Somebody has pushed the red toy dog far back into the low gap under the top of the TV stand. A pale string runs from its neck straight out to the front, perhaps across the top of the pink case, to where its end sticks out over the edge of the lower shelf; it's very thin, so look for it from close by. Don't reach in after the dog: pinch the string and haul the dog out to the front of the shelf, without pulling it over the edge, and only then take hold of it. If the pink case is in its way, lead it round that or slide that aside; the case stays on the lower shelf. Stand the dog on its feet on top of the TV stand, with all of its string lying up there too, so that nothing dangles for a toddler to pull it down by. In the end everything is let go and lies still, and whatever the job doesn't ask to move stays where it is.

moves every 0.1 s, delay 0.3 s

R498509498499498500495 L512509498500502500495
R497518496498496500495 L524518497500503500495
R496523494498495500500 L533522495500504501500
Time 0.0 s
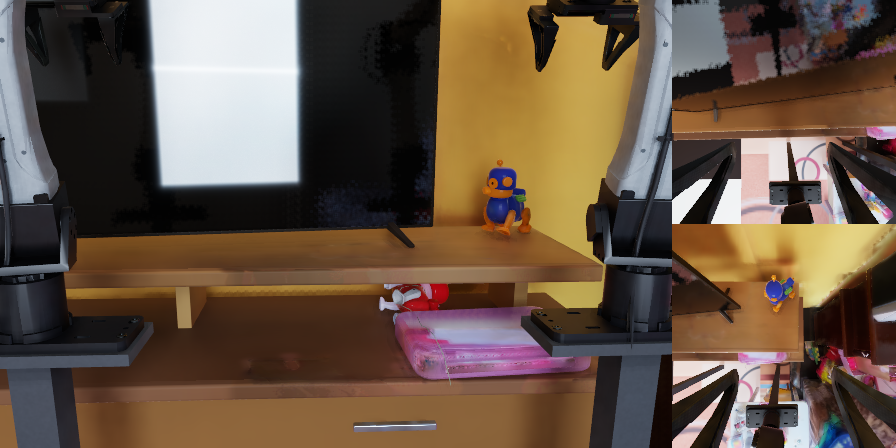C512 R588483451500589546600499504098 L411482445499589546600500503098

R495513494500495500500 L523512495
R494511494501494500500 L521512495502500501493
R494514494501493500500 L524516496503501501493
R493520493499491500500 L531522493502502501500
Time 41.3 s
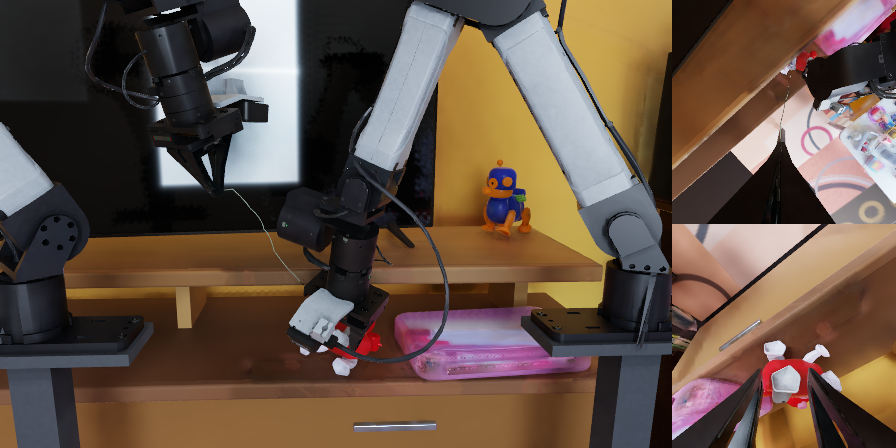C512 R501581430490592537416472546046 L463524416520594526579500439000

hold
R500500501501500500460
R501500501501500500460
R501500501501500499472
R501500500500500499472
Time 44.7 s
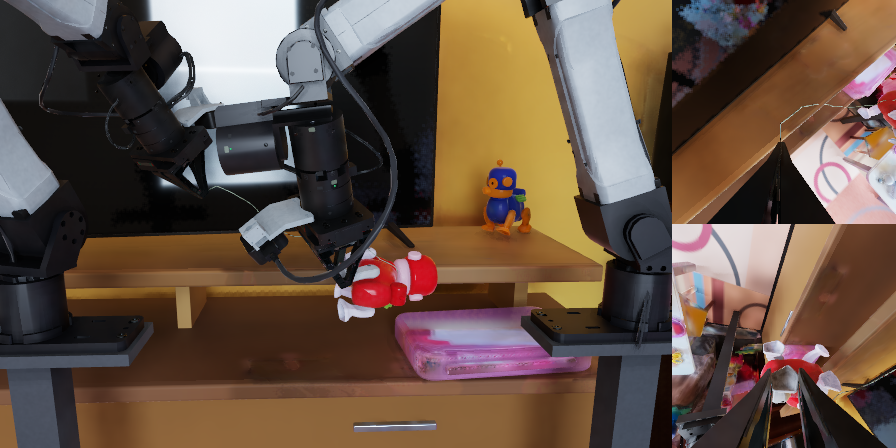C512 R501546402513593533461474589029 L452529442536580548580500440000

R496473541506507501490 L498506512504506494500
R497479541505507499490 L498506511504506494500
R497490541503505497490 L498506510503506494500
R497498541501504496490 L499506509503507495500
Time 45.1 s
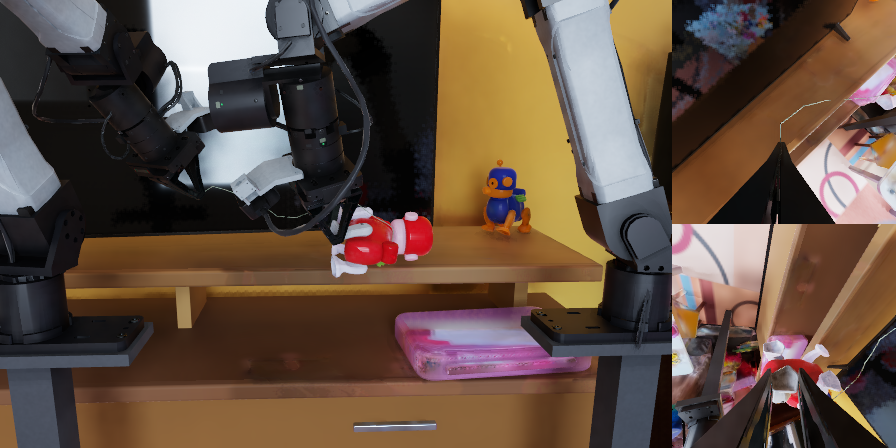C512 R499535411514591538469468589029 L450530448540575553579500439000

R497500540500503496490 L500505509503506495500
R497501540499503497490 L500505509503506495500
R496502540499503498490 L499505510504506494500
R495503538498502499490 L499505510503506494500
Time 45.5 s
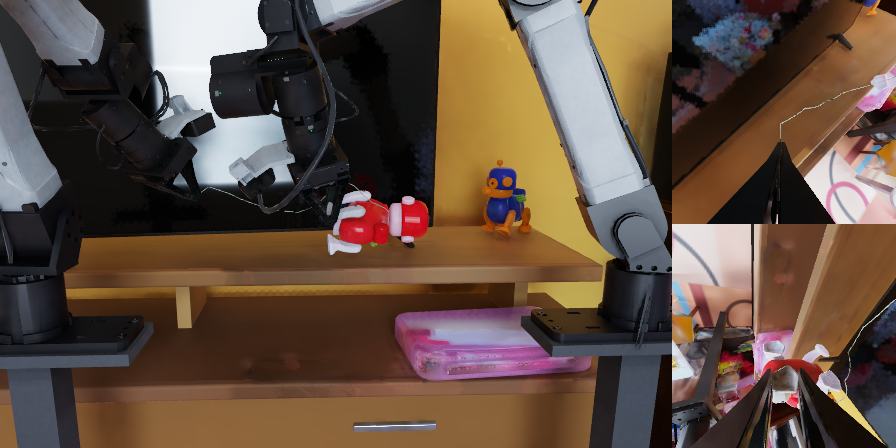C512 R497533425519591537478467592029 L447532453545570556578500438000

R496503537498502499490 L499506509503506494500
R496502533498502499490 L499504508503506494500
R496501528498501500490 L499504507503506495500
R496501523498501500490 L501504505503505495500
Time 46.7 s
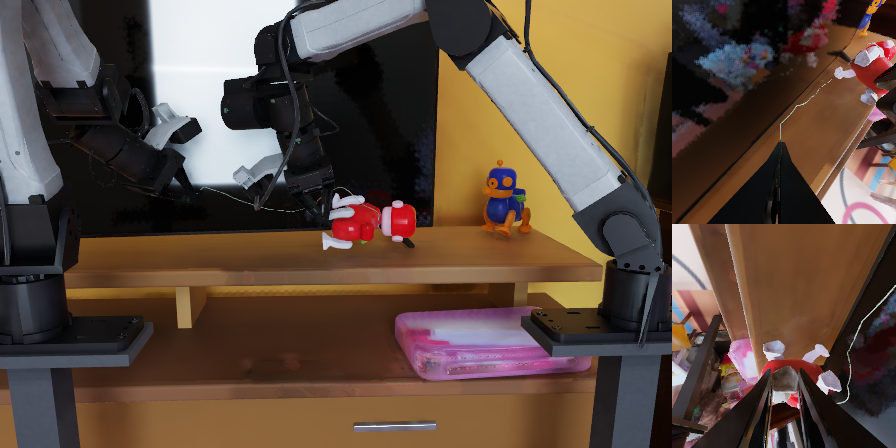C512 R495539451524591532489469595029 L444534461554559560575500434000

R504515499497498497490
R505512498497498497490 L500498501
R504509497498498497490 L500497502
R504506496498499498490 L500497502
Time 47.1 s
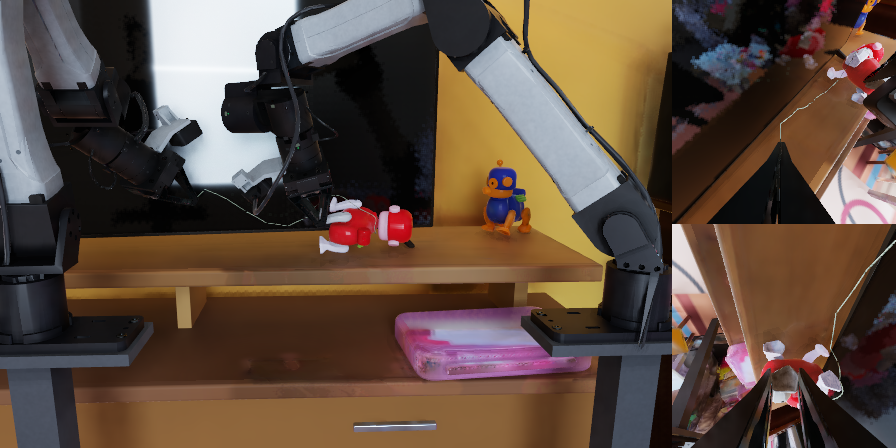C512 R494541452523592533489469594029 L444535460555559559574498432000

R504505496498499498490 L500497503
R503505496498499498490 L500497503
R503504497498499498490 L500497502
R502503497 L500497502
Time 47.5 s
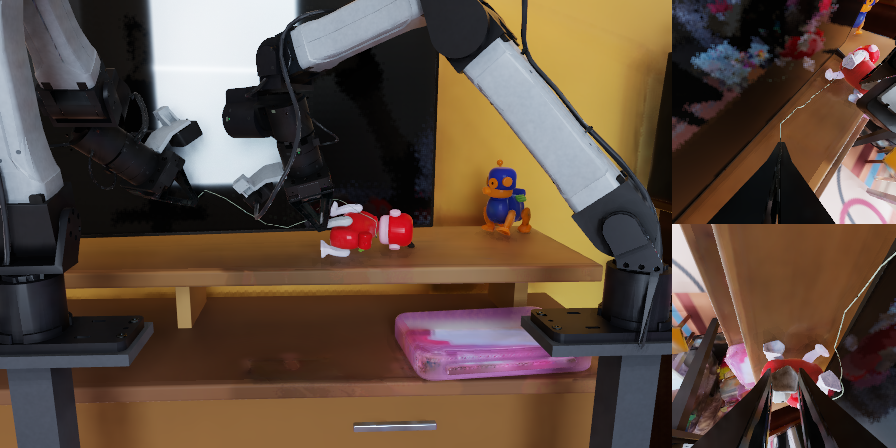C512 R495542453523592532489469595029 L444535460556559558573498432000

R502503498 L500498501
R502503498
R501502499
hold
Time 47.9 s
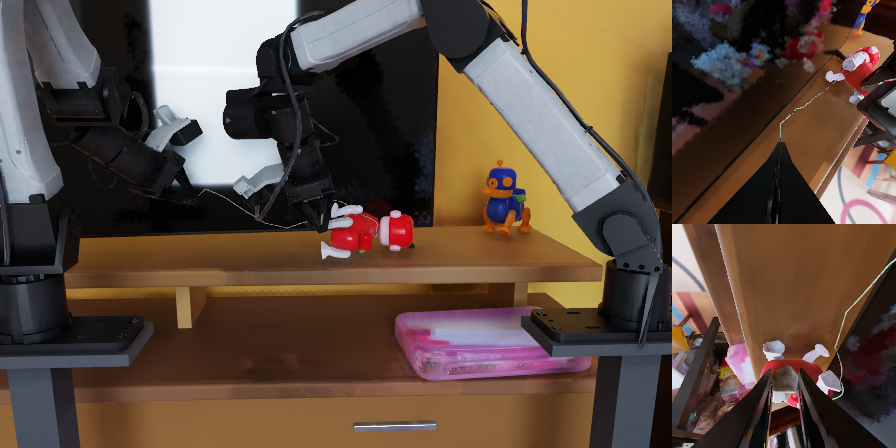C512 R495543452523592532488470595029 L444534460556559559573498432000

hold
hold
hold
hold
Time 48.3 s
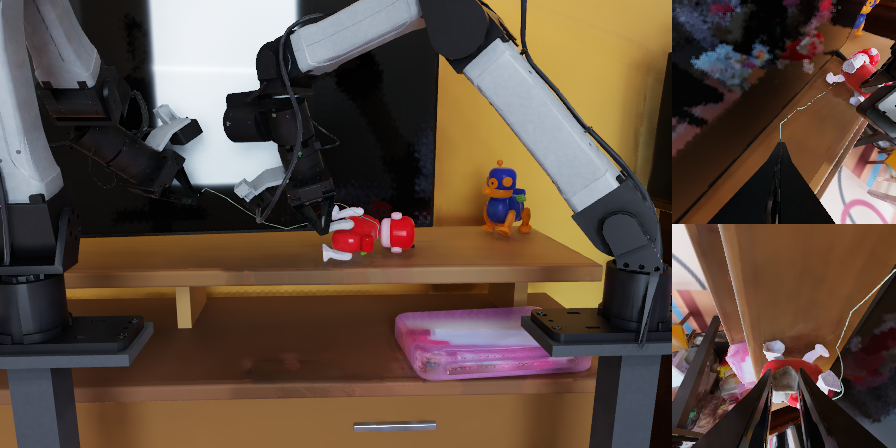C512 R495543452524592531488471595029 L444534460556559559573498432000

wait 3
R499499500501500500524
R499499500501500500524
R499499500501500500519
hold
hold
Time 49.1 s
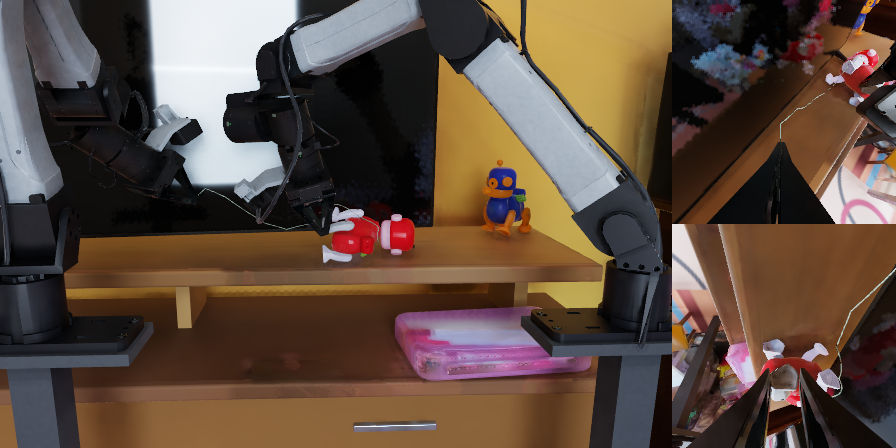C512 R495543452524592531488471595041 L444534460556559559573498432000

hold
R496487495
R493474490
R502472497499503510506
R511479502499506519506
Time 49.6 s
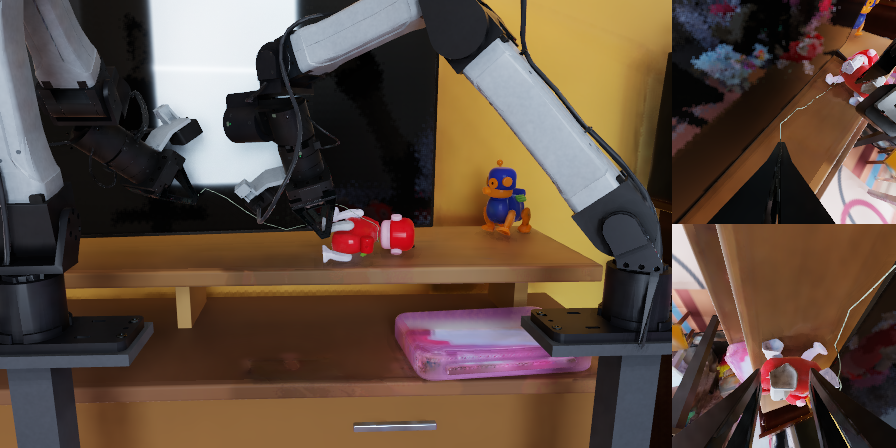C512 R496543452525592531487471595051 L444534460556559559573498432000

R526482502496508523510
R535478504493510525507
R534481505492509526510
R530489502490508526507
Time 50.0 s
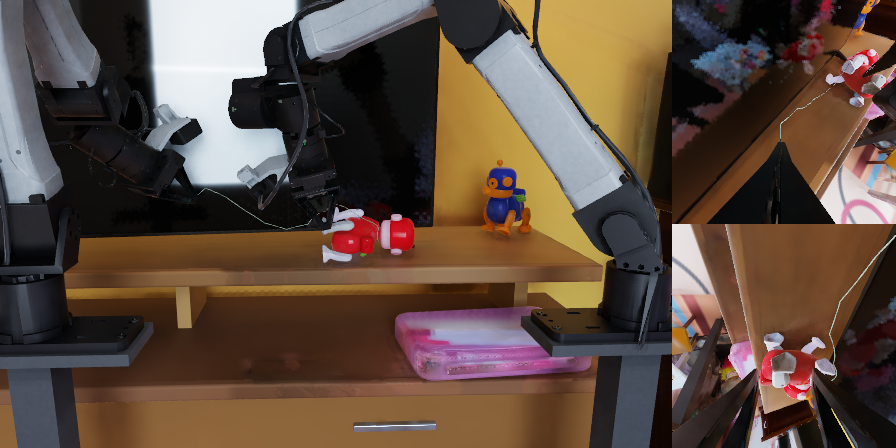C512 R497539452518593530492471595058 L444534461555559559573499432000

R529496499489506525509
R527499498489506526506
R526499499490506527510
R525499499491506528507
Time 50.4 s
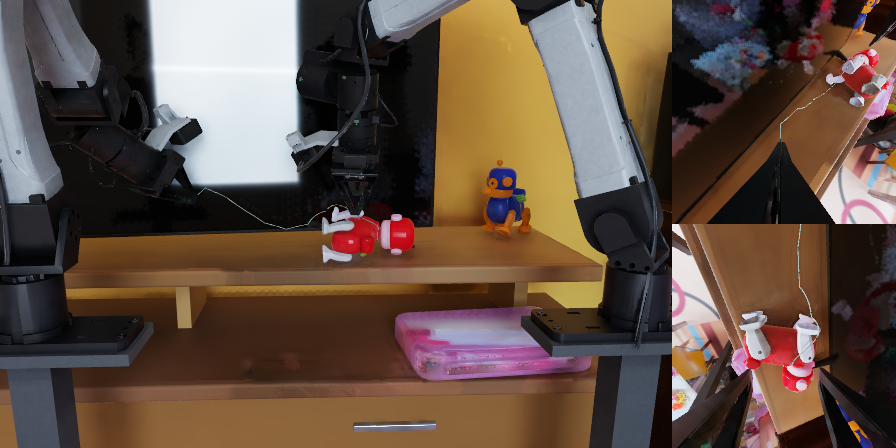C512 R510534457498597525513475596071 L444534461555559559573499432000

R522501499492505527507
R516502497492503524500
R510501496493501521500
R502497494496499516500
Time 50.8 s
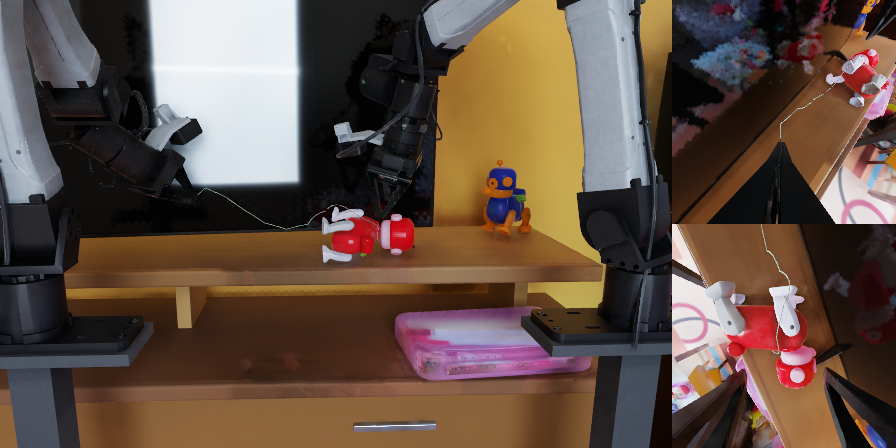C512 R524537462475595519531489594083 L444534461555559559573499432000

R501495494497499515500
R501494495498499514500
R504495497498500513500
R503495497498500512500
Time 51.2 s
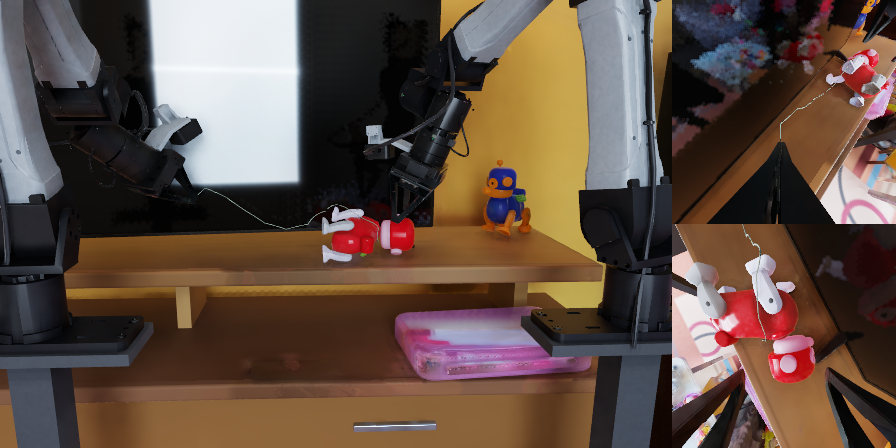C512 R528540463462591515536500593085 L444534461555559559573499432000

R502495497499500511500
R502496497499500511500
R502497497498500511500
R501496496498499510500
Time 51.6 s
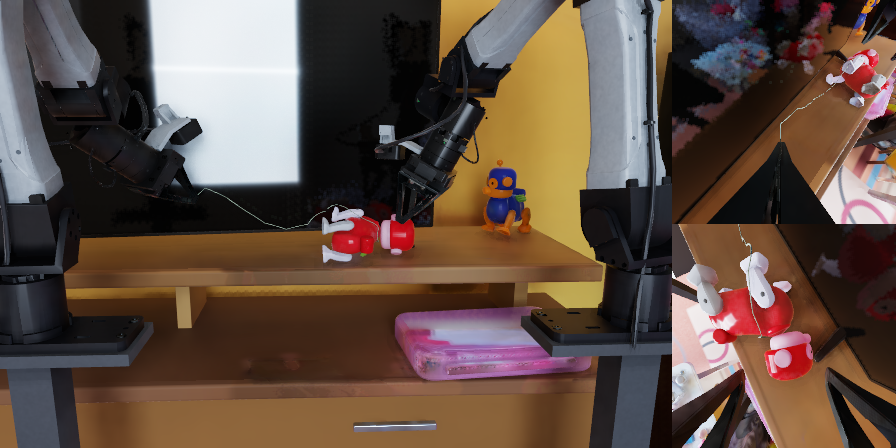C512 R530541464455588514539505592085 L444534461555559559573499432000

R499495495499499508500
R497496494499498506500
R497497494500498505500
R497496495500498504500
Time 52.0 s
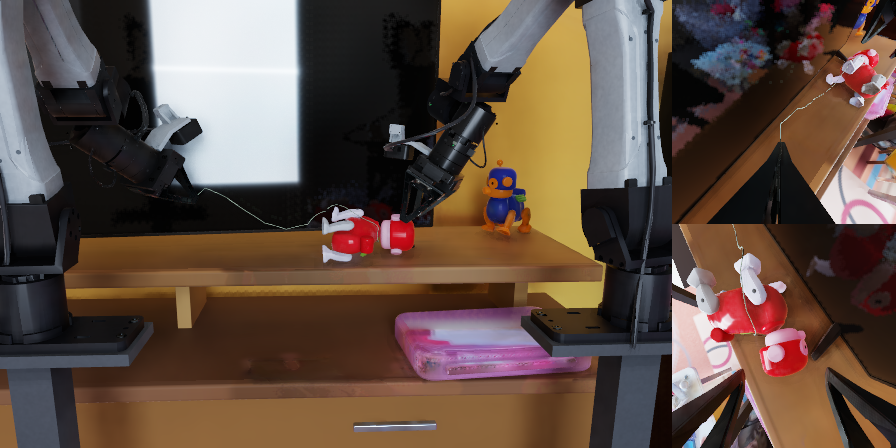C512 R532541464451586514540508591085 L444534461555559559573499432000

R497496495500498504500
R498496496500499504500
R499496497
R499496499
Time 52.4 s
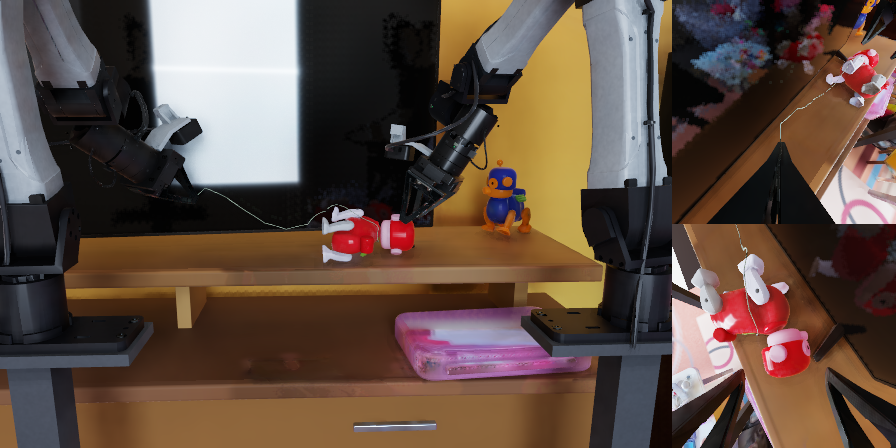C512 R531542464449585513539510592085 L444534461555559559573499432000

R499496501
R500498501
hold
hold
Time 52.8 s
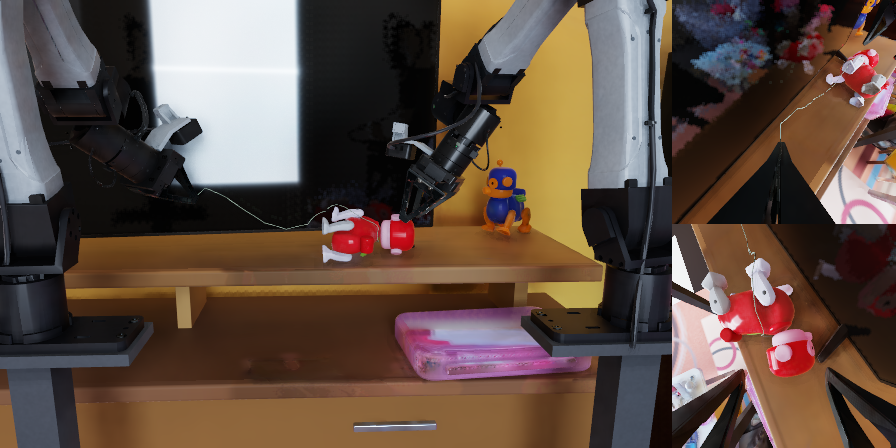C512 R531541463447584512538511592085 L444534461555559559573499432000

R499505504502499506500
R498510507503497512500
R496516504501496513500
R492519500498496511500
R490521496496496508500
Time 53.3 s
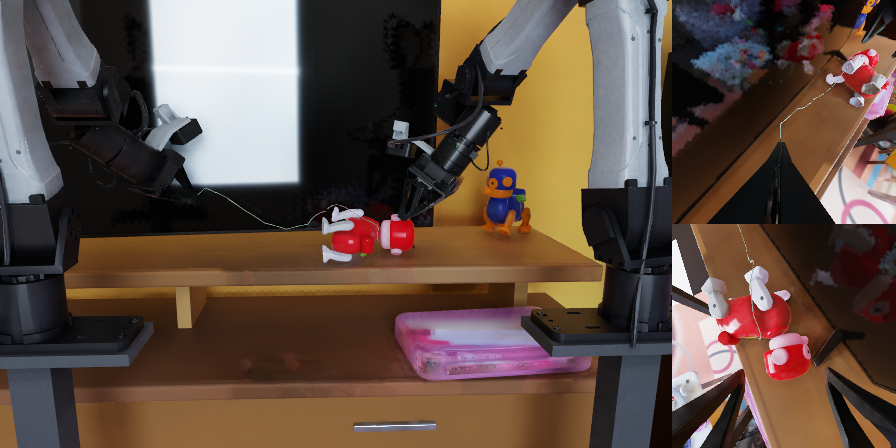C512 R531540465443581516538509592085 L444534461555559559573499432000

R491519495495497505500
R492517495495498502500
R493517496496499501500
R492518496495500500500
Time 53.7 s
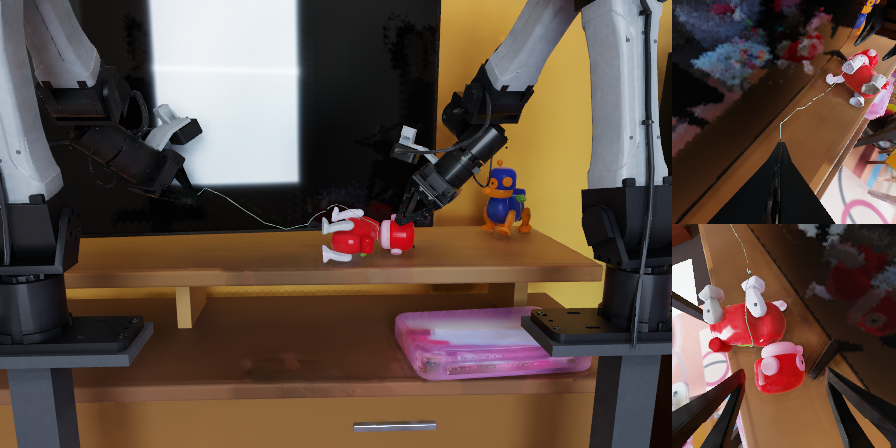C512 R529543467434573517534509594085 L444534461555559559573499432000

R492519495494500499500
R492519495494500499500
R492517494494500499491
R495515494494500499491
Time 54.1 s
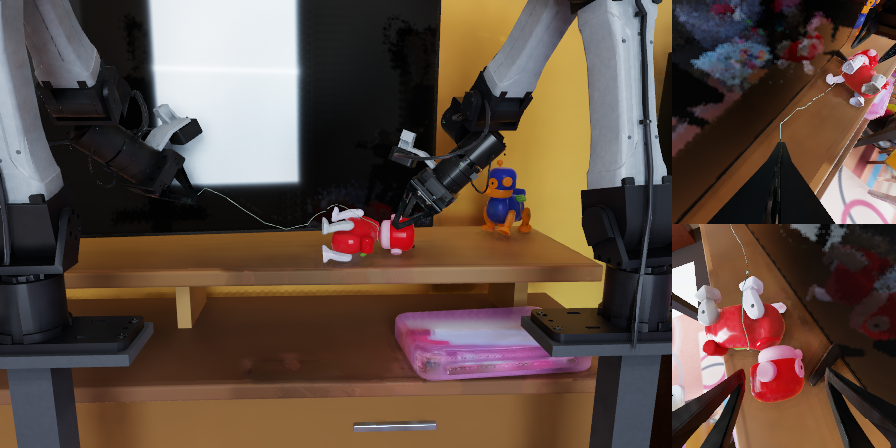C512 R528545468432571518533508594085 L444534461555559559574499432000

R496514494494501499495
R496514494494501499500
R496514494494501499500
R496513494494500499500
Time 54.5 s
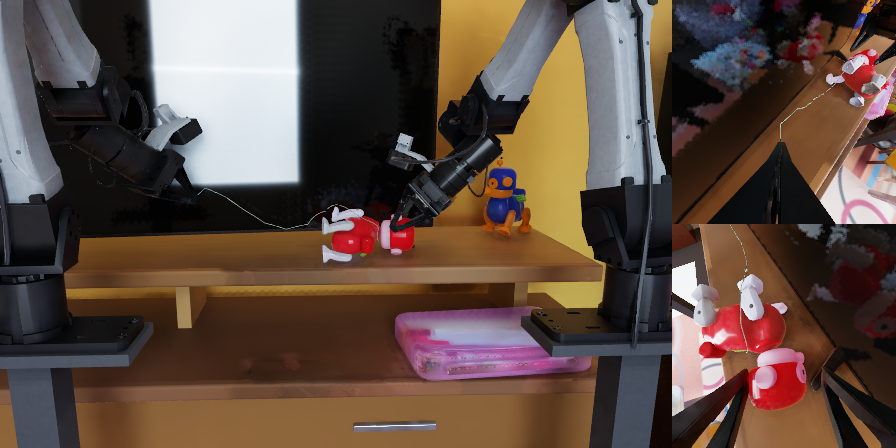C512 R527546468432571517532508594077 L444534461555559559574499432000

R497511495496500499460
R499506498498500499460
R500503499499501499460
R500503499499501499460
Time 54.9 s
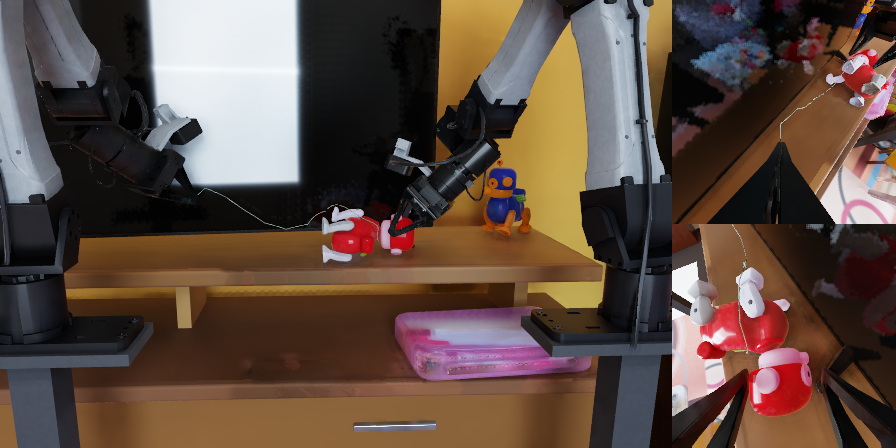C512 R526548467432572515533511594069 L444534461555559559574499432000

R500503499499501499460
R501503499
R501503499
R501503499
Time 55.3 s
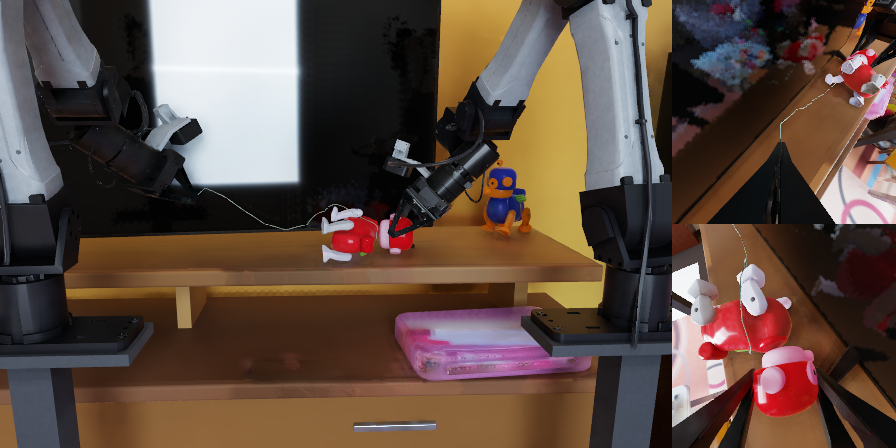C512 R526548467432572514533512594062 L444534461555559559574499432000

R501503499
R501503499
R501503499
R501502499
R502502499
R500490496505496495490 L501503500
R497477492511492490490 L501506500
R495464493517488487490 L501509500
R493453499524485486490 L501513499
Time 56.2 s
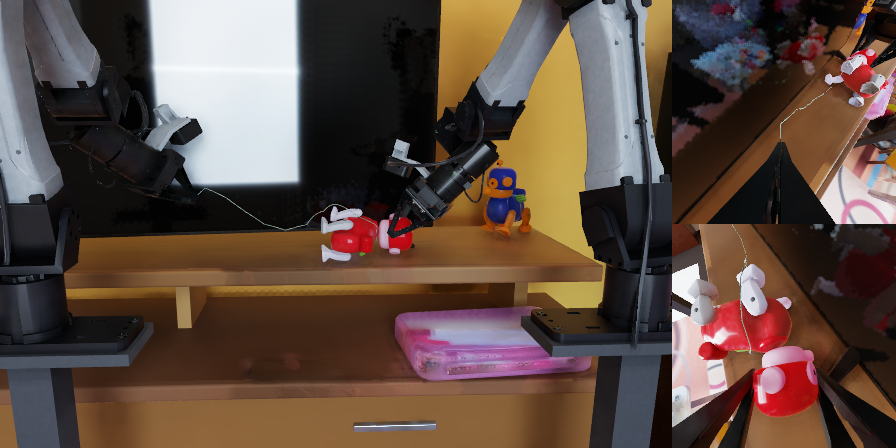C512 R526548467432572515533512594062 L444534461555559559574499432000

R493446510528484487490 L502518497
R491440515530484488490 L503523494496499499500
R490437517531484490490 L503525492496500499500
R489433516532483491490 L504526492495500499500
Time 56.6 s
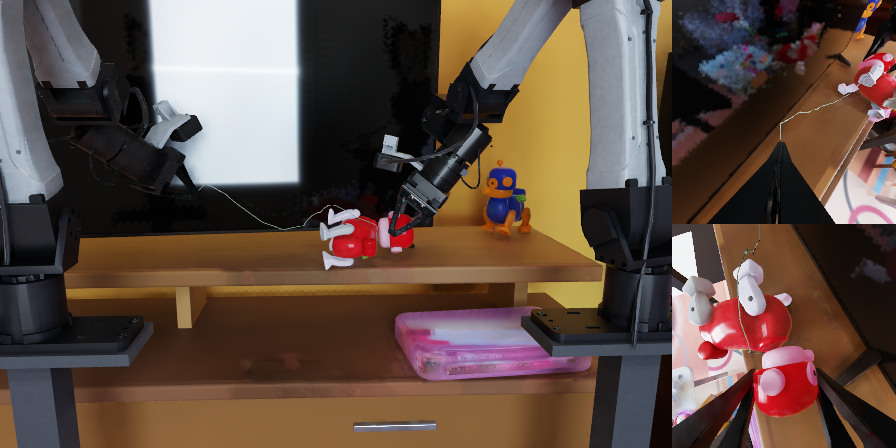C512 R525545459442581511524504597061 L444533462555557561574502432000

R487432515531483492490 L504525492495500500500
R487432513531483492490 L505524492495500500500
R487436512529484492490 L504524492495500500500
R488439511528484491490 L504524492495500500500
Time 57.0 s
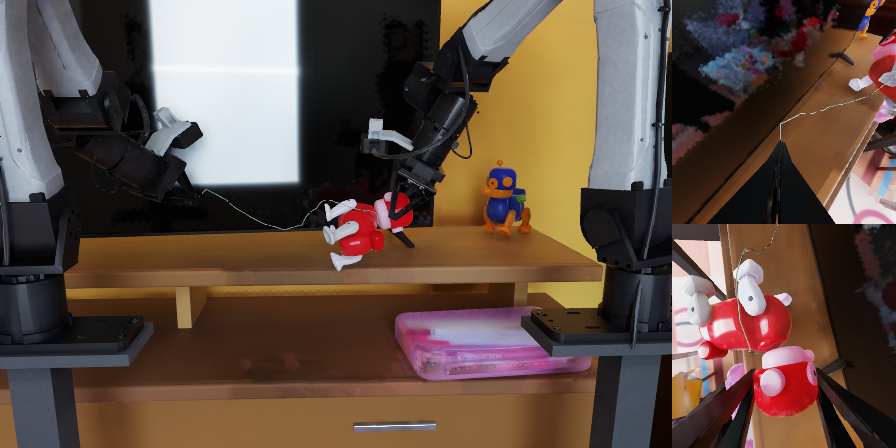C512 R523536459454587519507482598061 L444535463555556562574502433000

R489443512526484489490 L504524491495500500500
R489445512525484488490 L504523491495500499500
R489448514524485487490 L503523491495500499500
R489451514523485486490 L503523491495500499500
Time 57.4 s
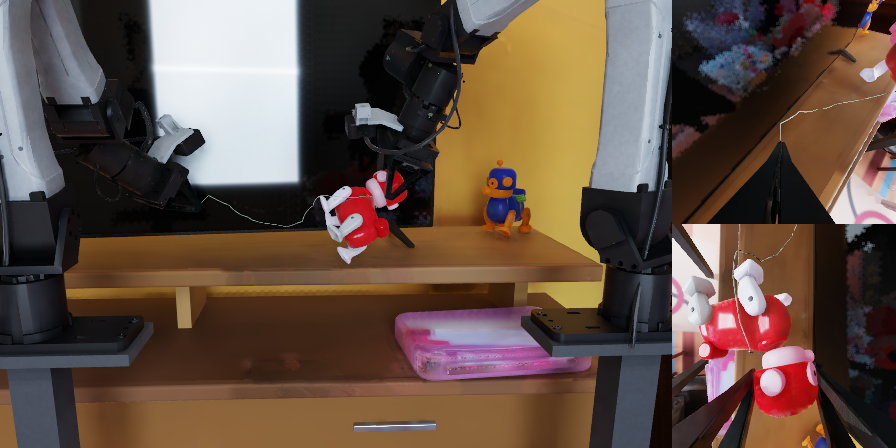C512 R520527458463588529486464592061 L445538463555556562574502433000

R489457515521486485490 L503522491495500500500
R490463515520486483490 L504522490495500500500
R490468515518487482490 L504522490495500500500
R490469515518487482490 L503522490495500500500
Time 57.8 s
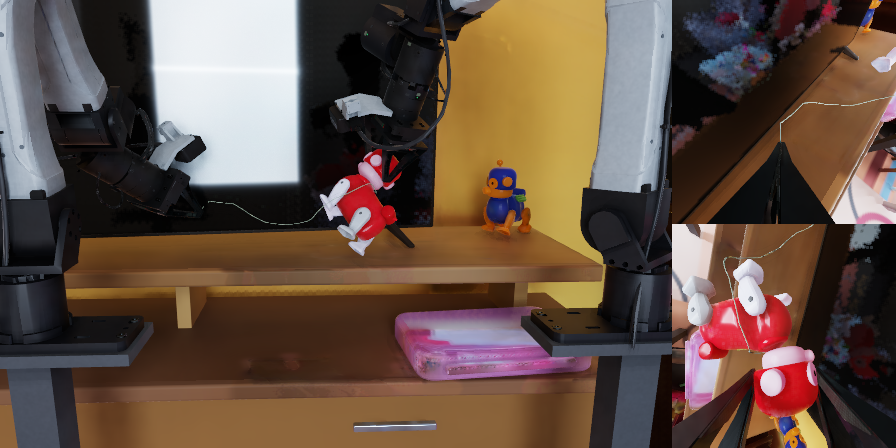C512 R517520458474589539465454581061 L445540463555555562574502433000

R490470516517487482490 L503522490495500500500
R490472516517487482490 L503522490495500500500
R490476517516488481490 L503522489495500500500
R489479517516488481490 L503522489495500500500
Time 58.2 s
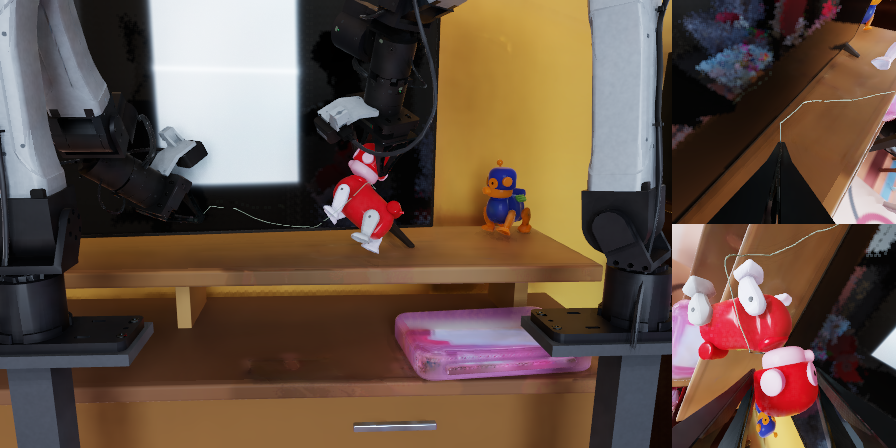C512 R514519459488588546443456570061 L445543463555555562574502433000

R490482517516488480490 L503522489495500500500
R490482517516488480490 L503523490495500500500
R490481517516489482490 L503523490494500500500
R490480518515491485490 L503523490494500500500
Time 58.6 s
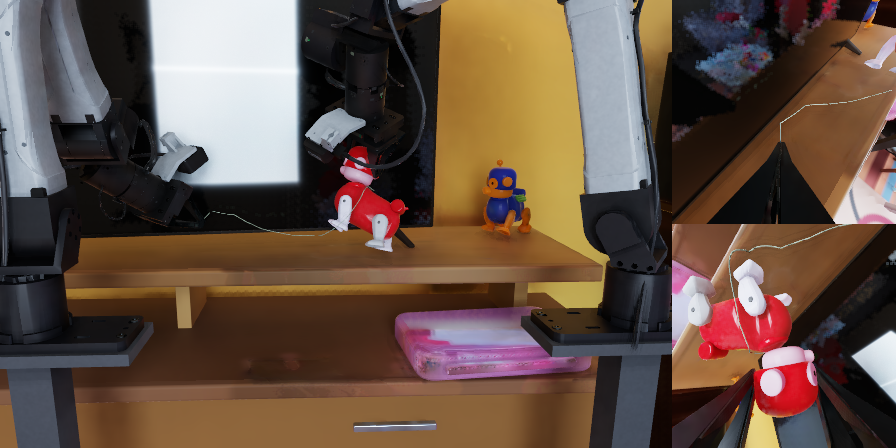C512 R511521460501584554426465557061 L446545463555555563574502433000

R491478517514492488490 L503521490495500500500
R493476516512494493490 L502519490495500500500
R493475515511495494490 L502518489495500500500
R493478514510495493490 L502518490495500500500
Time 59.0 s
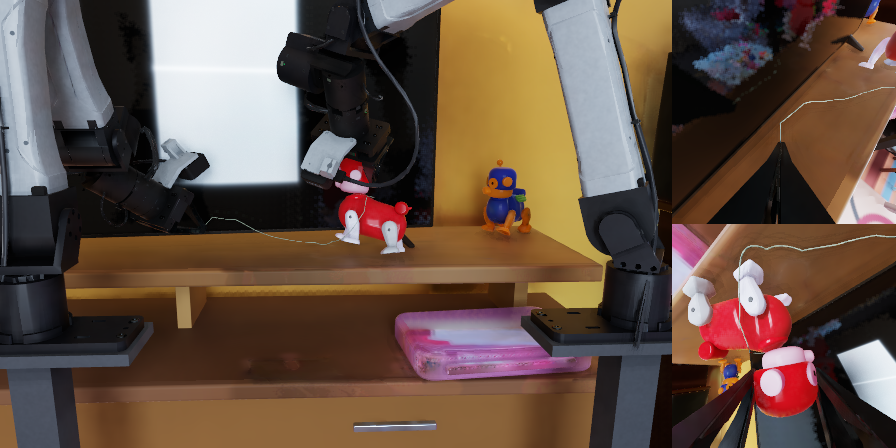C512 R508525461513578562413478545061 L446547463555556562574502433000

R492482513510494492490 L503519490495500500500
R490482513511494492490 L503520489495500501500
R493479512509495494490 L503518489495500501500
R497479510507497496490 L502516489495500500500
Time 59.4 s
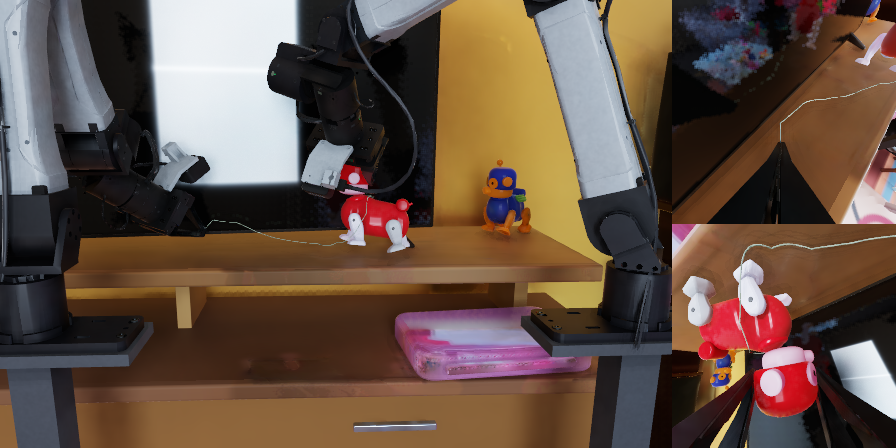C512 R507526463517572567409485539061 L446548463555556562574501433000

R498478510506498499490 L502515490495500500500
R497478509505499501490 L502515490496500500500
R497479509505499501490 L501514490496500500500
R496479509505499502490 L501512491496501500500
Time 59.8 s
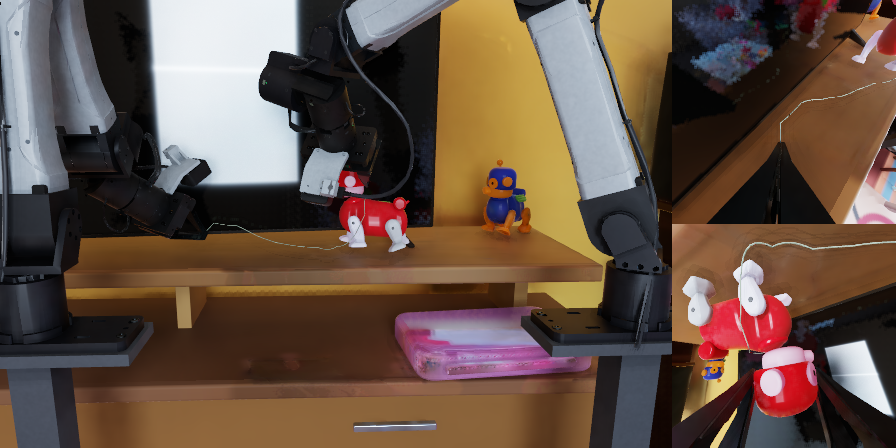C512 R506526464519568571407489535061 L446550463555556562574501433000

R496480508505499502490 L501506495
R497483506504500503490 L501503497
R499487504502500502490 L501502498
R500490502 L501502498
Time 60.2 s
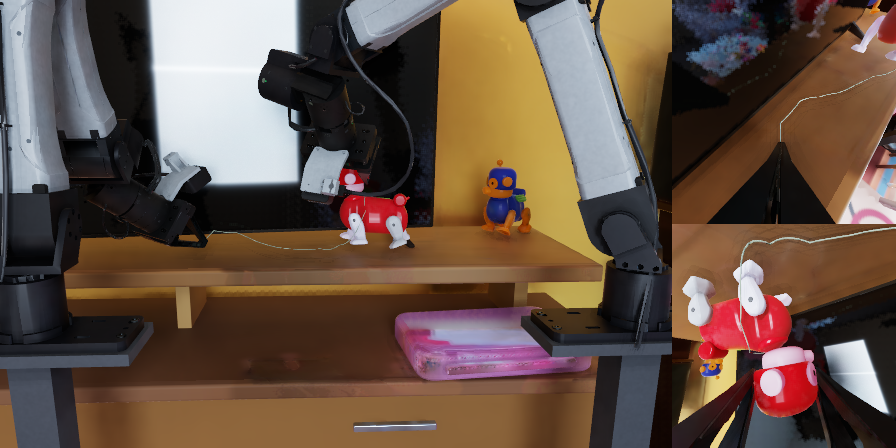C512 R506525465519567572406490534061 L446552461555558560574499433000

R500493500 L501501498
R501495500
R501496499
R501496499
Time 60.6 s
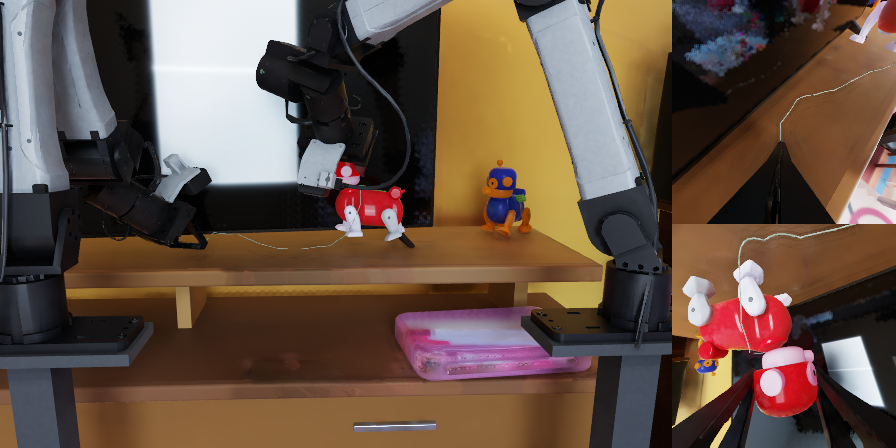C512 R504522466517565574406488533061 L447553461555559560574499433000

R501497499
hold
hold
hold
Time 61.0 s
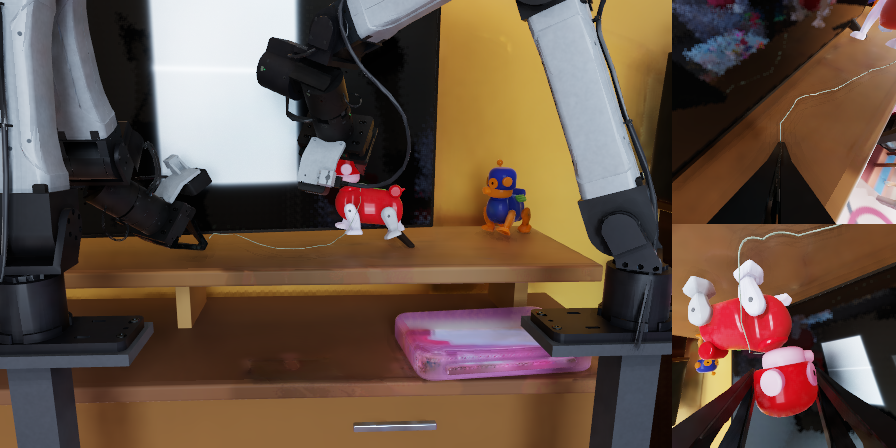C512 R504521466517565574406487533061 L447553461555559559574498433000

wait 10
R499507498502500500490
R499511497504500499490
R500515495505500498490
R504517494503500496490
R504515495502500497490
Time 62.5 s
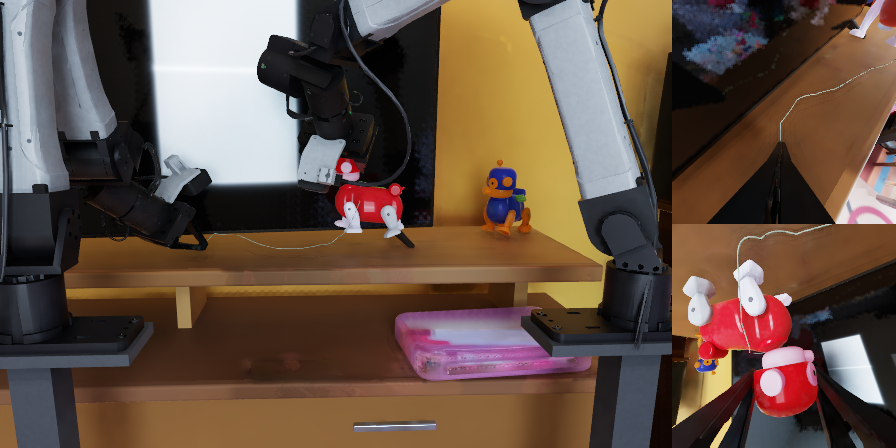C512 R504521466516565575407486533061 L447553461555559559574498433000

R503514496502500497490
R504513496501500497490
R504513496501500497490
R503514496501500497490
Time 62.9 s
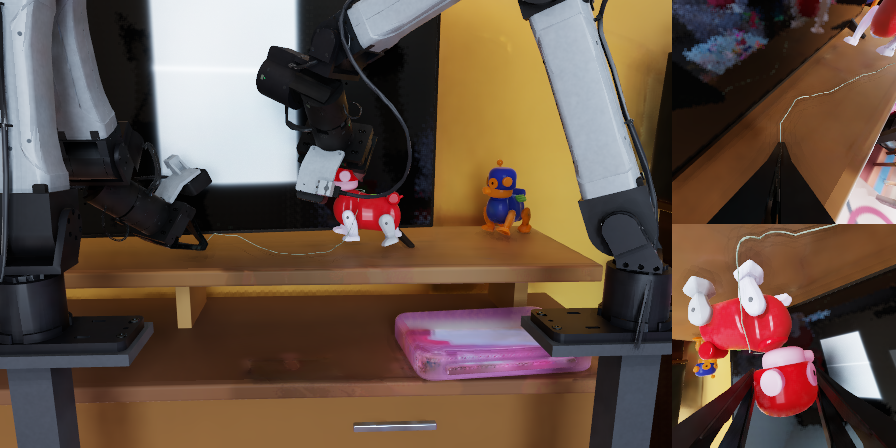C512 R504524466516563576407485532061 L447553461555559559574498433000

R503513496501500497490
R503512496501500497490
R503511496500500497490
R502510496500500497490
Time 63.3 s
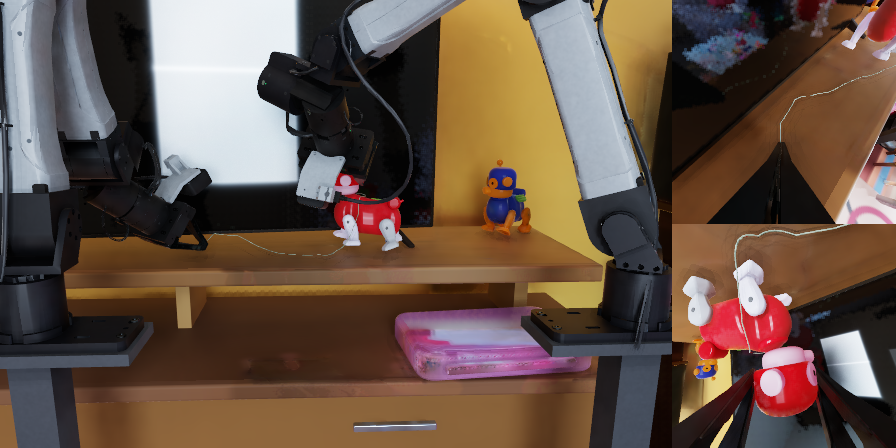C512 R504526466516562577407484532061 L447553461555559559574498433000

R502510497500500497490
R502509497500500497490
R502509497
R502507498
R501506499
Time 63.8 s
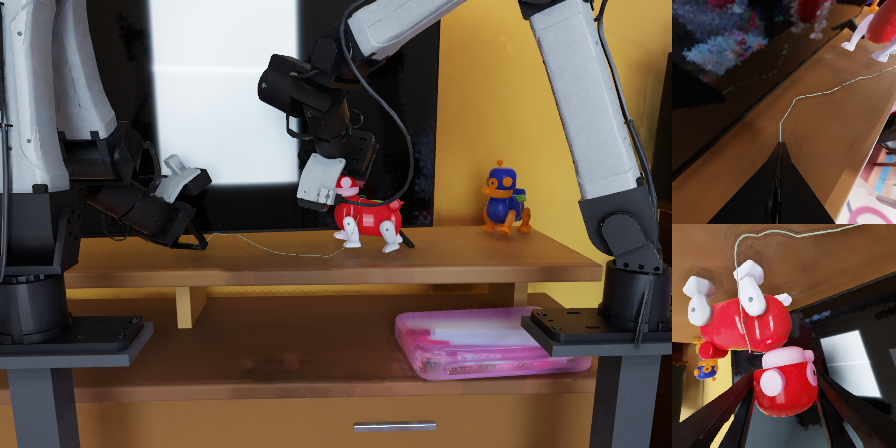C512 R504527465516562577407485532061 L447553461555559559574498433000

R500504500
R500504500
R500504500
R500504500
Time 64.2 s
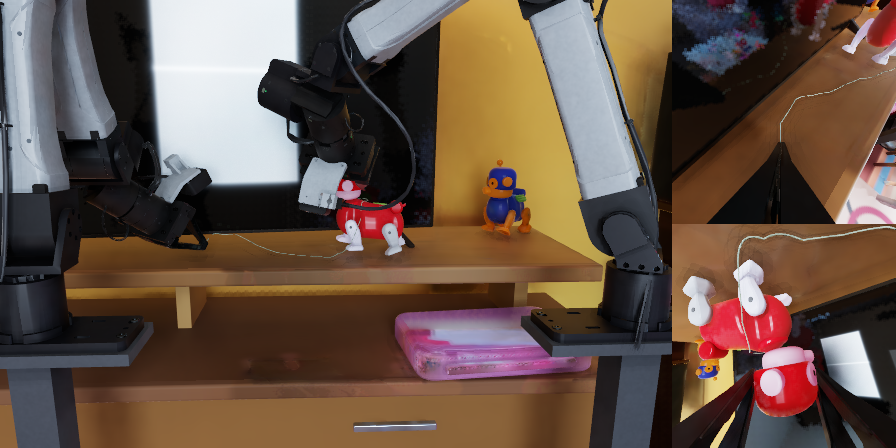C512 R505528465517561577406486532061 L447553461555559559574498433000

R500503500
hold
hold
hold
hold
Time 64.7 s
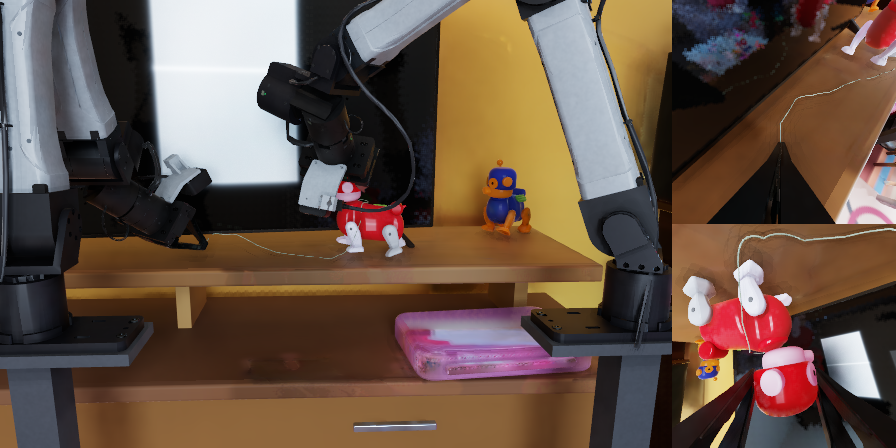C512 R505529465517561577406486532061 L447553461555559559574498433000

R498502500500500498490 L500500501500499500529
R496504501499500496490 L500500501500500500529
R496504501499500496490 L499500500500499500518
R495503502
R497504502 L499491498
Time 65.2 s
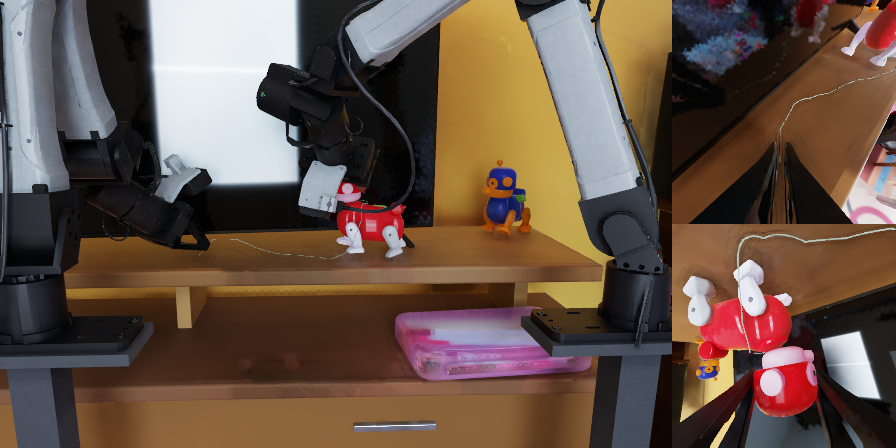C512 R505529465518561577406487532061 L447553461555559559574498432020

R497505501 L499481496
R497505501 L499472491
R497505500 L499467488
R498505500497499501490 L499468482
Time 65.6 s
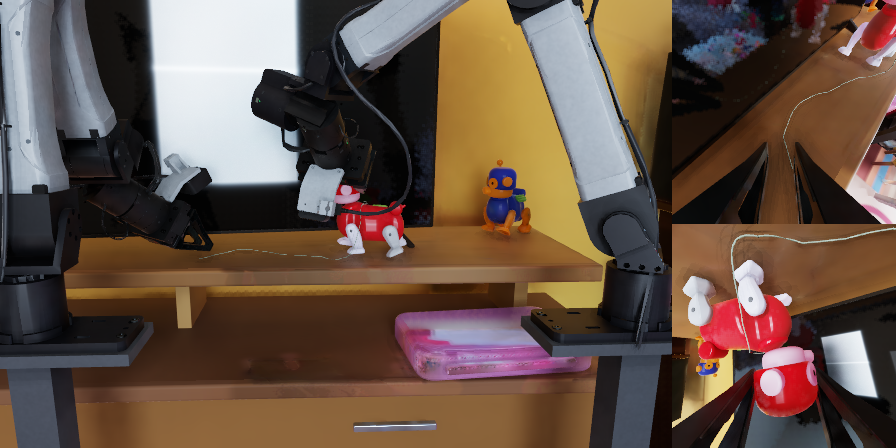C512 R504529465520559578406489532061 L447552459555559558574498432029

R497505500497499501490 L499473480
R497505500497499501490 L500480481
R497505499497499501490 L499490488
R497505499497499501490 L499493490
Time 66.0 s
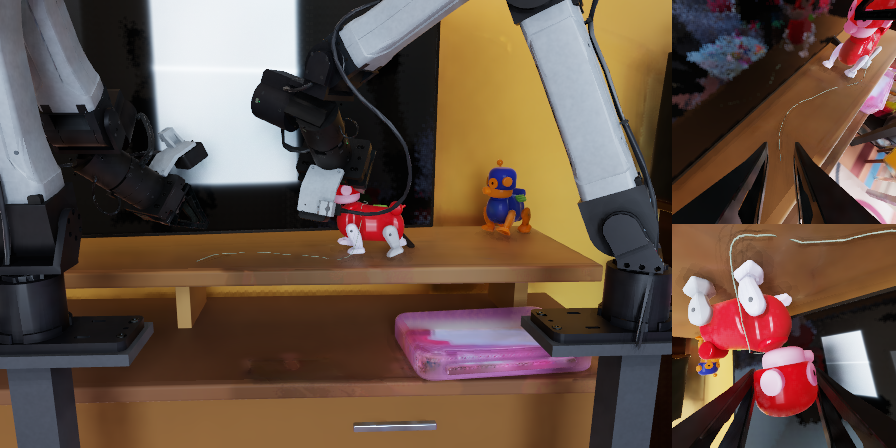C512 R504529465520559578406489532061 L447540453555558559574499432029

R497504499 L499495489
R497504499 L499493490
R497504499 L499494492
R498504498 L499497493
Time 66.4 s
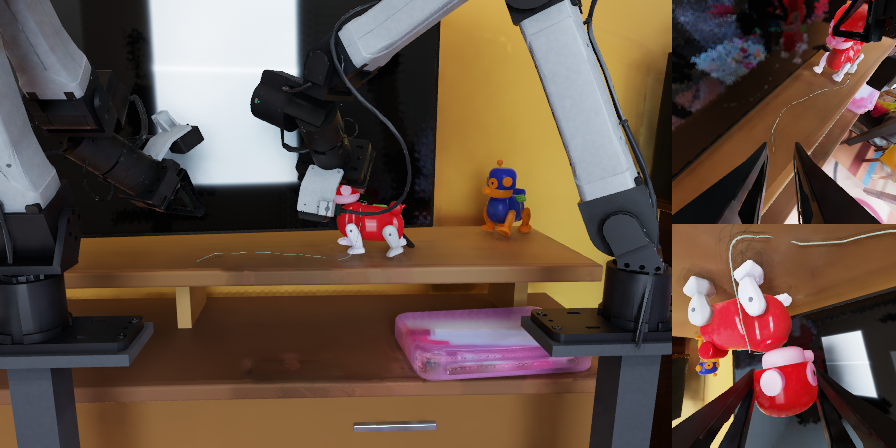C512 R504529465521559578406490532061 L447536449555558560574499432029

R498504498 L499497494
R498504498 L499497494
R498504498 L499497494
R498504498 L499497496
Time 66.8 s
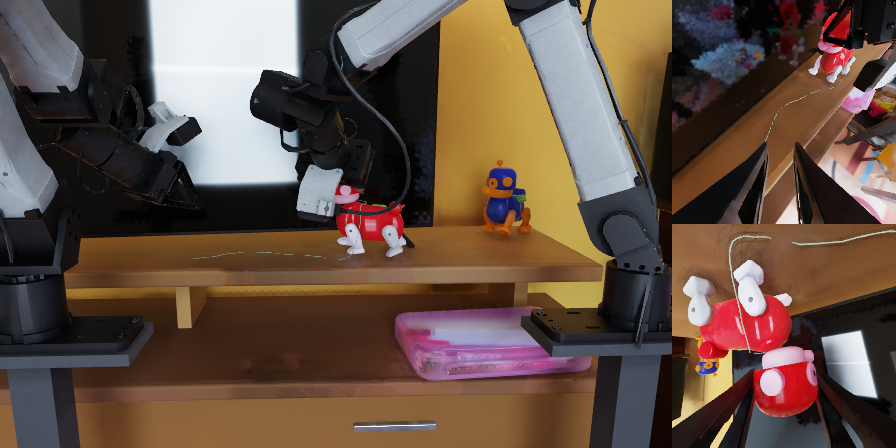C512 R504529465521559578406490532061 L447533445555558560574499432029

R498504498 L499499498
R498504498
R498504498
R498504499
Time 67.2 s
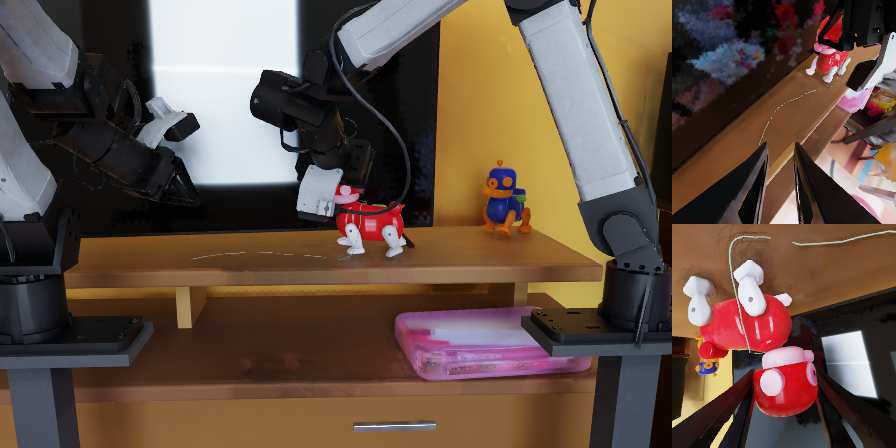C512 R504529465521559578406490532061 L448532443555558560574499432029

R498504498
R498504498
R498504498
R498504498
